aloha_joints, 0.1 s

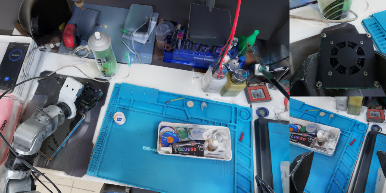R joints 37 -62 -98 -36 65 83 57, 162 -281 176, 75 30 -59, 37 -93 -1, 82. L joints -11 62 13 -21 -58 58 -11, 328 221 31, 76 -32 -57, -37 -93 1, 62. Camera 110 -2 620, 38 7 -92, 17 -98 0
[-0.200, 1.086, 0.218, -0.365, -1.016, 1.009, -0.191, 0.75, 0.649, -1.081, -1.707, -0.633, 1.142, 1.451, 0.994, 1.00]

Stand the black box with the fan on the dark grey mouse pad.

[-0.164, 1.075, 0.203, -0.339, -0.967, 0.953, -0.211, 1.00, 0.649, -1.081, -1.707, -0.633, 1.142, 1.451, 0.994, 1.00]
